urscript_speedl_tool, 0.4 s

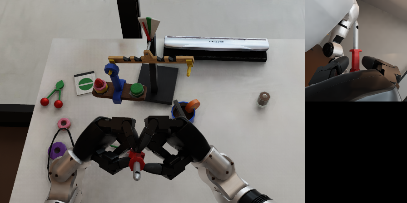R -38 540 207, -81 -25 -53, -29 -62 73, 24, tips -13 62 125, -13 94 123, -48 37 56. L -47 562 219, 77 -27 -58, 35 -59 73, 9, tips 19 77 119, 23 93 124, 51 42 48. Camera 708, -3 87 50, 100 4 0

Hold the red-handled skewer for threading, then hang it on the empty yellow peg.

speedl(in_tool([0.000, 0.001, 0.022, 0.00, 0.00, 0.00]), a=5) # right
rq_move(174) # right
set_thumb([0.000, 0.000, 0.000]) # right
set_index([0.000, 0.000, 0.000]) # right
set_middle([0.000, 0.000, 0.000]) # right
speedl(in_tool([0.000, 0.000, 0.000, 0.00, 0.00, 0.00]), a=5) # left
rq_move(255) # left
set_thumb([0.000, 0.000, 0.000]) # left
set_index([0.000, 0.000, 0.000]) # left
set_middle([0.000, 0.000, 0.000]) # left
